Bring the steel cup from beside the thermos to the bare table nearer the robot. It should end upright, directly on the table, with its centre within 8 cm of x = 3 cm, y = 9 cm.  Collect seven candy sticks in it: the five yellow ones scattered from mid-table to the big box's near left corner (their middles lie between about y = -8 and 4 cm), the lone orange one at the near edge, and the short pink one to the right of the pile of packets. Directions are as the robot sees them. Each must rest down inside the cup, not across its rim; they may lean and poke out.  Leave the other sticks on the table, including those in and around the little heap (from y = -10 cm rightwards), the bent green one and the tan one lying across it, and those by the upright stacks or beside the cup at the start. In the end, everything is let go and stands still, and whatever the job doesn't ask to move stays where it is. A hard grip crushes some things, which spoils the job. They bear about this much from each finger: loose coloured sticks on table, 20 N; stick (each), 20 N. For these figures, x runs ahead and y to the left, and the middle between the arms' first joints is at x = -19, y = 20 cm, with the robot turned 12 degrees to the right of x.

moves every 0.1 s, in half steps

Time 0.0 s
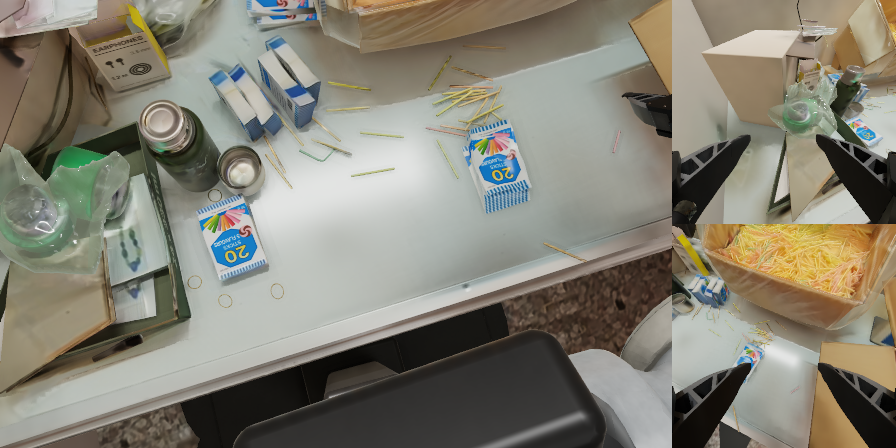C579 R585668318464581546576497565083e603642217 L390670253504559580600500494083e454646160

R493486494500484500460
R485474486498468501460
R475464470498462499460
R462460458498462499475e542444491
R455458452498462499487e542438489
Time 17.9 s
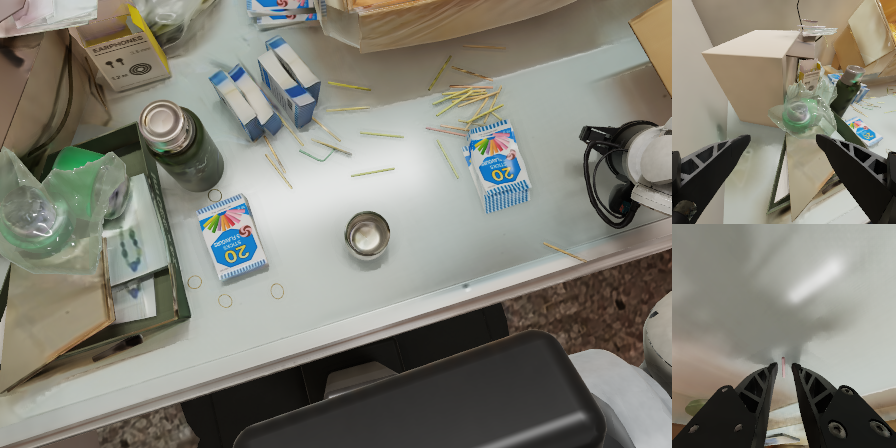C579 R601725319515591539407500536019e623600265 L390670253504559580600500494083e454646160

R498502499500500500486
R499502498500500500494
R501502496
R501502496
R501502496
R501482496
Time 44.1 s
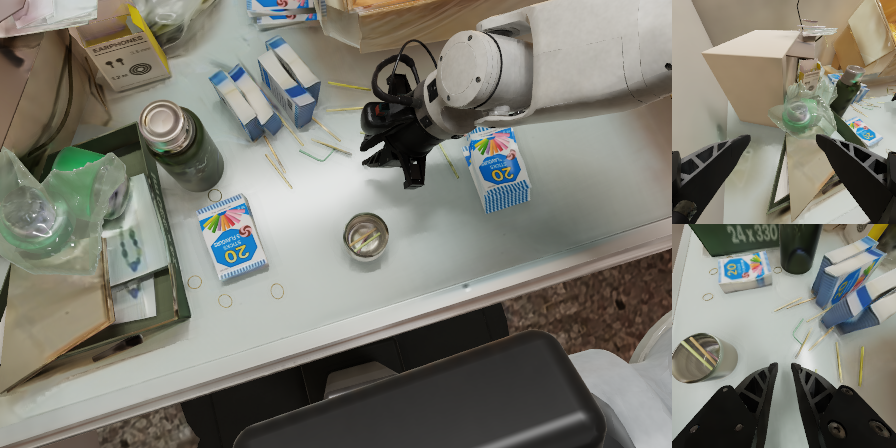C579 R510715312454588494492503600019e591601301 L390670253504559580600500494083e454646160

R533558577506542464500e468532512
R531542554504532472500e475526510
R521526531502520484500e484516504
R508512510502508494500e493508502
R499504502
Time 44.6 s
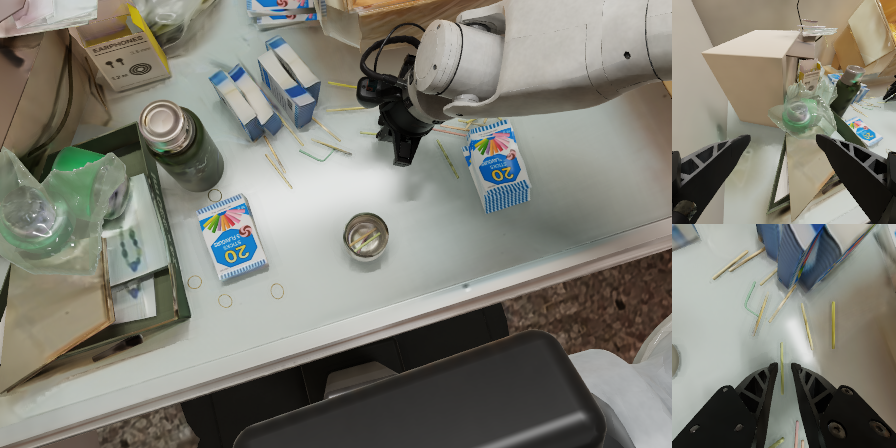C579 R515723322469595504513500599019e586605303 L390670253504559580600500494083e454646160

hold
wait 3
R500502500
R500504500
R500506500
R501506498
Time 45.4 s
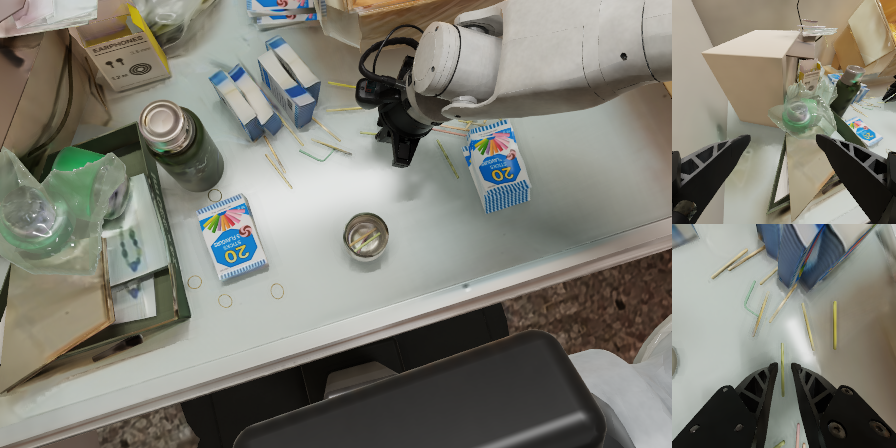C579 R515723322470595504513500599019e586606303 L390670253504559580600500494083e454646160

R501506498
R500506500
R500504500
R500504500
R500504500
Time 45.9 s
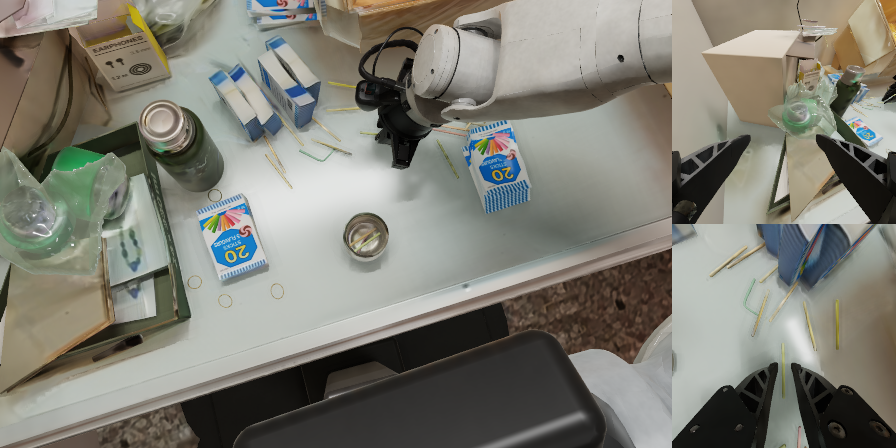C579 R515724322470595504513500599019e585606303 L390670253504559580600500494083e454646160

R500504500
R500504500
R500504500
R500504500
R500500500
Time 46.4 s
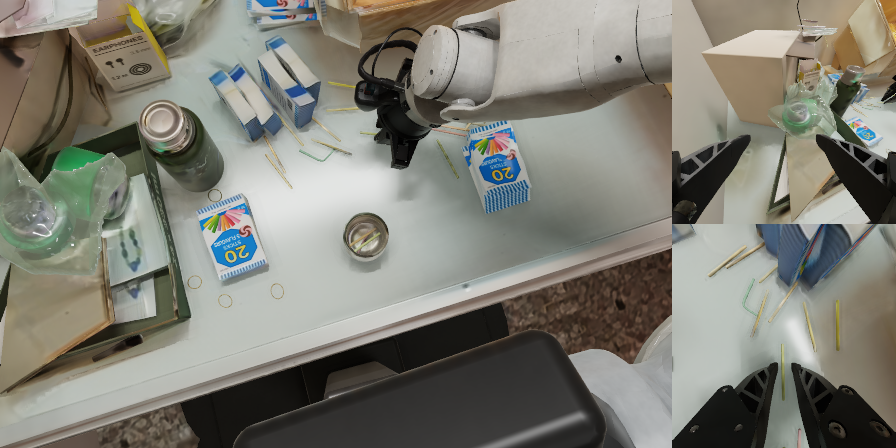C579 R515725322469595504513500599019e585607303 L390670253504559580600500494083e454646160

hold
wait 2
R500502500500500500486
R500504500500500500486
R500504500500500500494
hold
